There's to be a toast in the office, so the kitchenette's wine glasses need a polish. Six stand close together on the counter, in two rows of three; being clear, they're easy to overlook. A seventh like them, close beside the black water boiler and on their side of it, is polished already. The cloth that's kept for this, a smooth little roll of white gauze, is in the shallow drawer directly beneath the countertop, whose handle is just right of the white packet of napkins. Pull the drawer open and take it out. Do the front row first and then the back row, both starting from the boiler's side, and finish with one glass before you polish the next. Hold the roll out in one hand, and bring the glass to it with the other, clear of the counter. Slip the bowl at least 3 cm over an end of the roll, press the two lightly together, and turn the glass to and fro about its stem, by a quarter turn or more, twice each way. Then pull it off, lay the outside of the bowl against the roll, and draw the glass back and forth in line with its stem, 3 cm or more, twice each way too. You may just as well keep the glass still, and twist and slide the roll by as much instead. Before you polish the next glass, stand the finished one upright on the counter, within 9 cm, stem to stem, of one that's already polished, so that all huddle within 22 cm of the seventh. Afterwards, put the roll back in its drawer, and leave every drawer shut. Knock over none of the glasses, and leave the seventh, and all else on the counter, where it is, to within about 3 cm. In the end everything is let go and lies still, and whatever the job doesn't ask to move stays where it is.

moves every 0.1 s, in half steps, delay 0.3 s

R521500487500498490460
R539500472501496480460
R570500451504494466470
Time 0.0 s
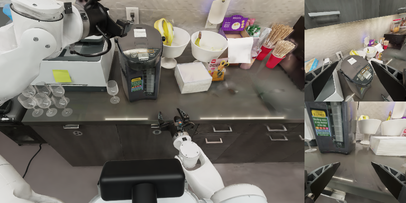C552 R530679375480520596598496522086e580663238 L479561379545531584584516449088e395586291

R587500436504490456489
R597506433504490450500
R597506437504490450500
R603520447504490450500
R606530459504490448500
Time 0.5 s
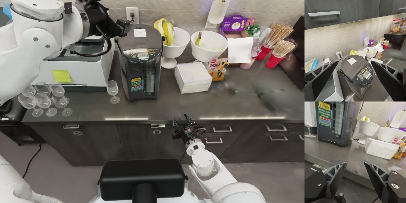C552 R545679364480522595591469526045e594652231 L479561379545531584584516449088e395586291

R611550473502492448500
R611558483502492448500
R611562489502492448500
R611562491504492450500
R610562493504492450500
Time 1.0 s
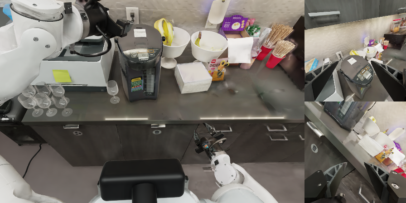C552 R571685354482526595565431532045e610632225 L479561379545531584584516449088e395586291

R611564491502492450500
R608560493502492450500
R608562493504492450500
R586550494504494460500
R568538495501496470500
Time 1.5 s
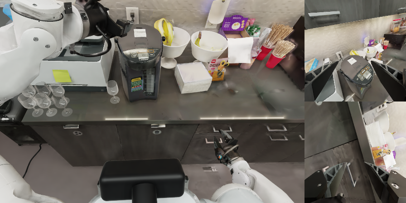C552 R598700352486530595523408532045e614627230 L479561379545531584584516449088e395586291

R534518498501498486500
R514506499
hold
hold
R497504516
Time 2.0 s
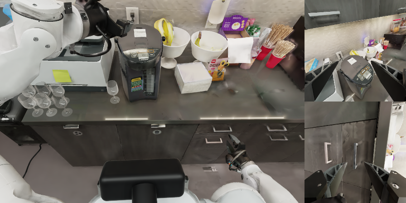C552 R614709351490531595496405531045e613630234 L479561379545531584584516449088e395586291

R495512530
R492516546
R493520554
R493518556
R496516550
R496512536
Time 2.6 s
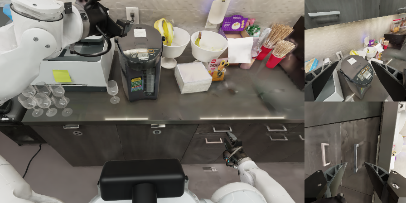C552 R613712357490531595497405531045e611635237 L479561379545531584584516449088e395586291

R499508526
R499506512
R500502504
hold
hold
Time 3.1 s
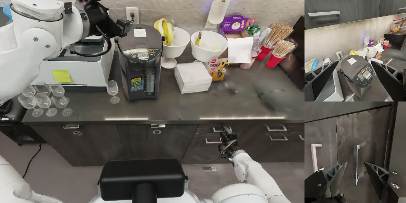C552 R612715367490530595497405530045e608642244 L479561379545531584584516449088e395586291

R500502500500500500460
R500502500500500500460
R500502500500500500469
R500500500500500500488
R500500500500500500494
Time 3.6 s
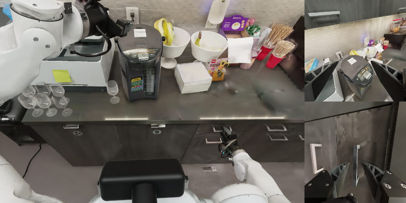C552 R612715367490530595497405530032e608643244 L479561379545531584584516449088e395586291

R500500500500500500494
R500500500500500500494
R501500486
R501500472
R501500440
R500502418
R501502402
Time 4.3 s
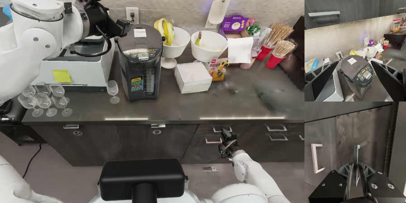C552 R612715366490530595497405530007e608642243 L479561379545531584584516449088e395586291

R501502398
R501502396
R501502398
R501502398
R501502396
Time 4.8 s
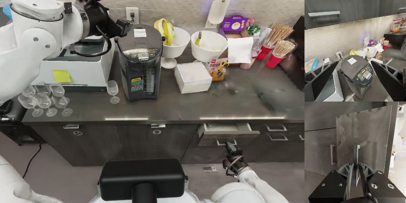C552 R612715344490530595497405530007e612632232 L479561379545531584584516449088e395586291

R501502400
R503502404
R501502430
R500502452
R501500480
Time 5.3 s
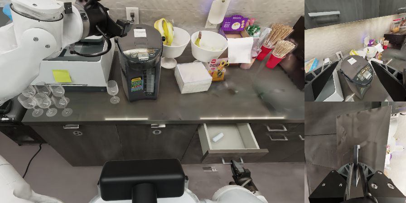C552 R612715321490530595497405530007e613623224 L479561379545531584584516449088e395586291

R500500490
hold
hold
hold
R501496486500500500538
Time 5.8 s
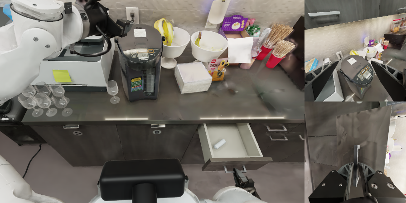C552 R613715311490530595497405530007e613620220 L479561379545531584584516449088e395586291

R503492474500500500538
R492458464506516504529
R480426463512532509510
R454404490519546515500
R445390525525558519500
R436382549527560523500
R436384551525560523500
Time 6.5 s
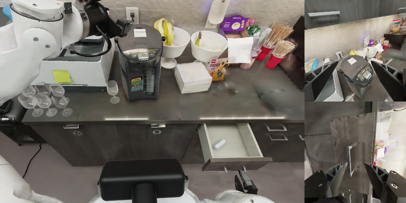C552 R611706304505525597505403525043e610615214 L479561379545531584584516449088e395586291

R446426582506548534500
R455466610488534547500
R474502623474510547500
R488532622466490548500
R506544620462484544500
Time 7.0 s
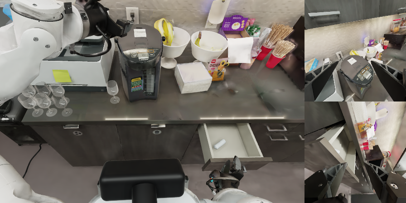C552 R599685314546520586530405506043e597624201 L479561379545531584584516449088e395586291

R514546623462486542500
R521546615460482536500
R523546607458476532500
R527536569461460514500
R536526536468446496500
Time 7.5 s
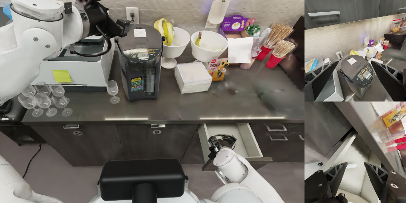C552 R594699345520570569567439542043e610631228 L479561379545531584584516449088e395586291

R534524502471440487500
R532518492475440485500
R527510485481438483500
R527506481483438481500
R525506475483438479500
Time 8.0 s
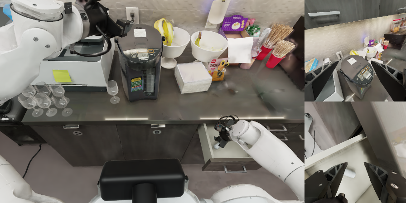C552 R599707356491590543540463584043e620619254 L479561379545531584584516449088e395586291

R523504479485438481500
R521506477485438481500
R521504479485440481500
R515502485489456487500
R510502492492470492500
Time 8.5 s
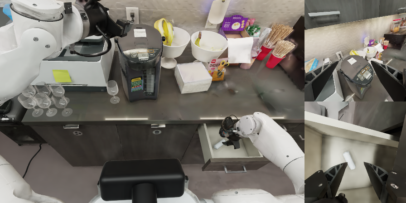C552 R605710349489597521479477595043e619619260 L479561379545531584584516449088e395586291

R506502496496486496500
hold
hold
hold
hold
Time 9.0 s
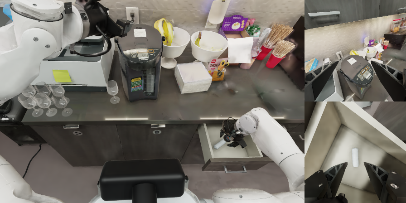C552 R608711346493599511450487585043e618621263 L479561379545531584584516449088e395586291

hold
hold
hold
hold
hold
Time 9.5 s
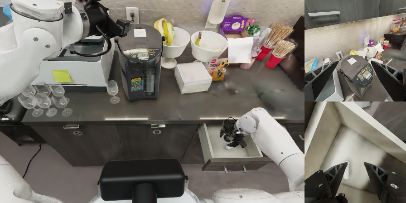C552 R608711346493599511450487586043e618621263 L479561379545531584584516449088e395586291

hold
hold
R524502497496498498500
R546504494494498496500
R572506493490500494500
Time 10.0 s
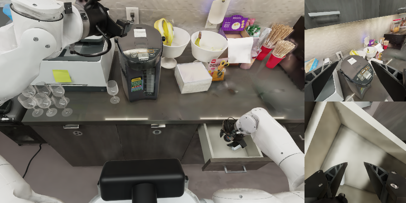C552 R608711346493599511450487586043e618622263 L479561379545531584584516449088e395586291

R584508492486500493500
R576506494488502493500
R564506495490502496500
R534504498
R510500500
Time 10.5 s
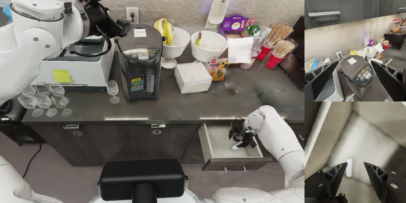C552 R622712344497600502448496586043e616624266 L479561379545531584584516449088e395586291

hold
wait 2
R502524498500506500500
R504546496500512500500
R504562492500512500500
R504566494500508500500
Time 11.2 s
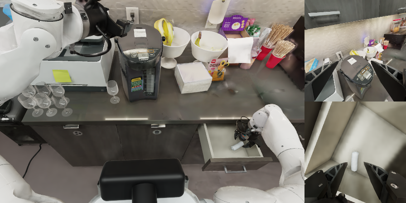C552 R629713344498600499450500586043e615626269 L479561379545531584584516449088e395586291

R502550494
R500530496
R502510500
hold
hold
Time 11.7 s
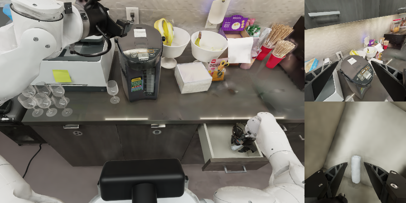C552 R629726343498600499455500590043e611631271 L479561379545531584584516449088e395586291

hold
R502500500500500500460 L500500500500500500460
R502500500500500500460 L500500500500500500460
R500500500500500500470 L500500500500500500470
R500500502500498500485 L500500500500500500489
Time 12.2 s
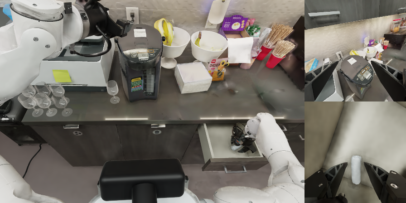C552 R629727343498600500456500590037e611632271 L479561379545531584584516449081e395586291

R500500500500500500485
R500500500500500500484
hold
hold
R500480500 L494506496
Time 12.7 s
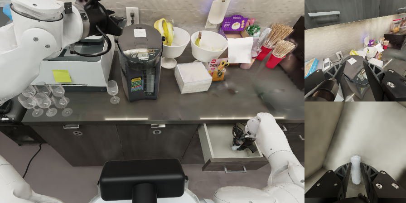C552 R629727343498600500455500590017e611631271 L479561379545531584584516449045e395586291

R500460500 L486512491500502498500
R466432496505504516490 L471524483502506494500
R428414491508506532490 L457534476502506494500e449516430
R412412488508508542490 L445544473500506494500e448516415
R402416487506510548490 L439544473502506494500
R398424489500516552490 L439546473502504492500
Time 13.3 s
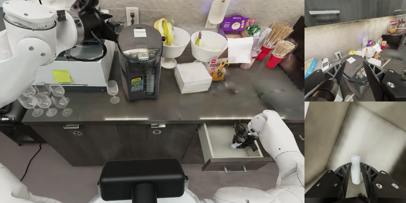C552 R624717343489599502458493590017e614627268 L476564376549529582583515446045e391589286

R396428495495520556490 L443550473500504494500
R392434499493522560490 L443548471500506494500
R394434501491524562490e504486492 L443546471502506492500
R392436499491524562490e504486490 L441550473500506494500
R392438499491524562490 L441552473500506494500
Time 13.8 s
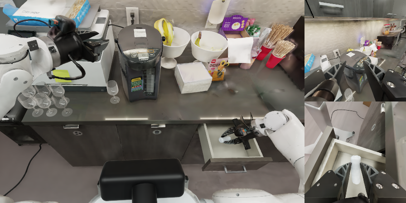C552 R599697341448585508477476594017e619617261 L465574369556524579579512440045e381594267

R388440497489522562490 L441550473500504492500
R388440497489520558490 L443552471498504494500
R386442499492518552490 L443550471500506494500
R384442499494516548490 L443550471500506494500
R380442498494512540490 L441552473500504492500
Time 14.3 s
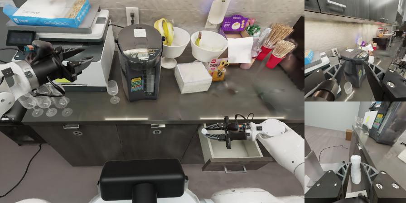C552 R567677343410539522516482597016e620616257 L452585361564517574574508434045e378597244

R376442498494510534490 L441548473500504492500
R376442502497506526490 L441550471498506494500
R376444500497504520490 L443548471500506494500
R376442504499502512490 L443548473500506492500
R374444504502500506490 L443550473500506492500
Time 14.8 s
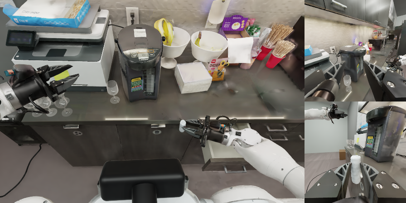C552 R537662344406506534534496594016e619619255 L440596352571512569569505428045e380596230

R374442506 L443548473500504494500
R374442506 L445548471500506494500
R376440506 L447548471500506492500
R376442506 L447552473500506492500
R376442506 L463560484500506494500
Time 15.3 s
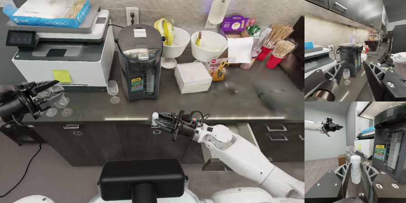C552 R506650347407500537537500593016e613633259 L428606345577505563563503423045e382595224

R376442506 L478566495498506494500
R376444506 L511562513498504496500
R376446506e399546569 L533556528
R375448508e393536569 L539542524
R377448510 L533530516
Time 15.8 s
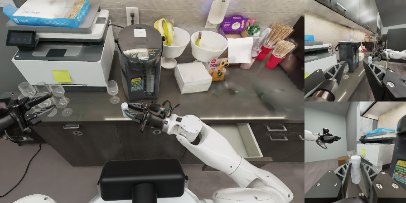C552 R474637349407500537537500593016e596649273 L419620341581500559559501419045e381596227

R381450508500498502490 L525516513
R387454509 L525506513
R418470508 L533502520
R446482505 L541502524
R476496505 L547500526
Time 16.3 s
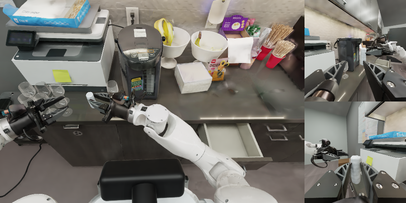C552 R443624352407498536536500593016e570656290 L426627346581500559559500419045e379597233

R492498502 L545498528
L537498522
L529498515
L518498509
L510496502
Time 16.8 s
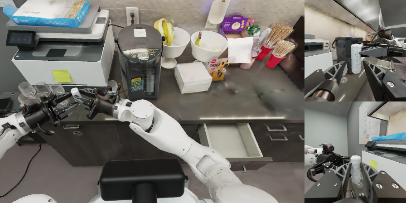C552 R433620352407498536536500593016e560654295 L434628352580500559559500420045e378598238

L504496500
hold
hold
hold
hold
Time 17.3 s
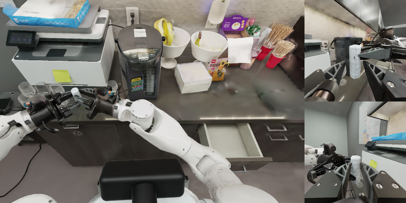C552 R433621353407498536536500593016e560654295 L437627354581500559559500419045e378599241

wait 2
L500500500500500500460
L500500500500500500460
L500500500500500500469
L500500500500500500484
L500500500500500500484
L500500500500500500484
hold
